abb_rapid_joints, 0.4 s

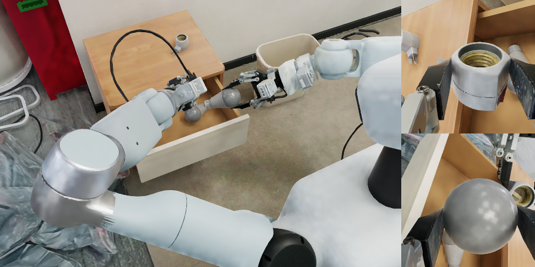R joints 25 31 -66 117 25 -6 -23, 476 24 538, 37 78 -50, 67 15 73, 58. L joints 110 43 -57 -109 -58 -3 5, 569 96 524, 55 -60 -58, -78 -12 -61, 46. Camera -124 414 1393, 51 -25 -82, -44 -90 1
T_ROB_R: MoveAbsJ [25.2,31.3,-66.4,116.6,24.7,-6.2,-22.9], vmax, fine, tool0;
T_ROB_R: g_MoveTo 58.2;
T_ROB_L: MoveAbsJ [110.0,43.4,-57.0,-108.9,-57.5,-3.1,4.7], vmax, fine, tool0;
T_ROB_L: g_MoveTo 45.6;

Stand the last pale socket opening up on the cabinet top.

T_ROB_R: MoveAbsJ [23.4,41.7,-64.1,105.1,33.5,-8.8,-27.8], vmax, fine, tool0;
T_ROB_R: g_MoveTo 17.2;
T_ROB_L: MoveAbsJ [118.6,45.0,-63.4,-95.5,-69.2,-12.8,13.7], vmax, fine, tool0;
T_ROB_L: g_MoveTo 0.0;
